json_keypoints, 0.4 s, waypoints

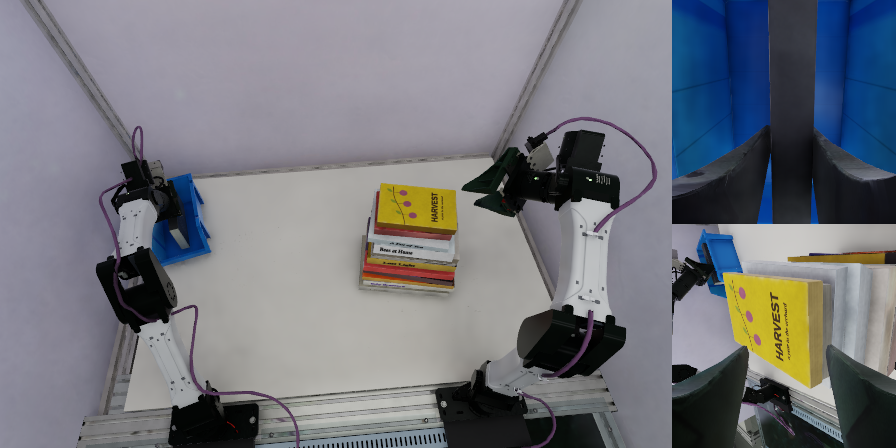R 364 -303 337, 65 54 -54, -15 -61 -78, 56. L 547 460 95, 60 16 -78, 24 -97 -1, 26. Camera -101 14 976, 54 -2 -84, -7 -100 -2
{"right": {"points": [286.3, -367.8, 401.5, 369.8, -280.3, 366.4, 358.4, -326.6, 306.8]}, "left": {"points": [475.1, 441.5, 189.0, 552.8, 438.1, 94.9, 541.8, 482.3, 95.2]}}

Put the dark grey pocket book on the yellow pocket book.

{"left": {"points": [475.5, 442.7, 196.3, 552.0, 451.2, 103.7, 547.3, 470.7, 103.8]}}
